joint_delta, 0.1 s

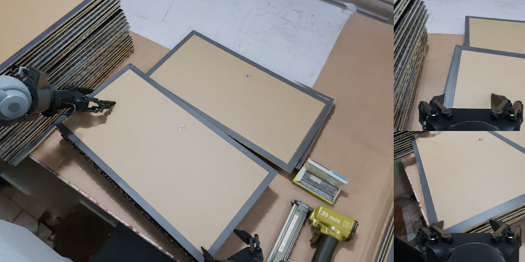R joints 13 -19 -63 131 62 -25 -42, 290 -194 101, 23 68 -70, 86 -47 -18, 89. L joints 88 52 -15 -129 -136 -22 -10, 456 308 105, 71 -11 -69, -4 -99 11, 89. Camera 178 -203 823, 41 25 -88, 54 -84 0

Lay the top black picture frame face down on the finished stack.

R503501502510503501497500 L489492501493500510520500
